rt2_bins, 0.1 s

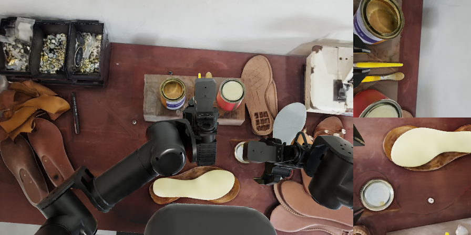R 295 -184 78, 1 34 -94, 100 -4 0, 83. L 440 -4 137, 66 6 -75, 8 -100 -2, 21. Camera 153 36 1114, 24 2 -97, 7 -100 0

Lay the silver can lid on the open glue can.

0 128 128 128 128 128 128 55 116 144 136 129 130 130 203
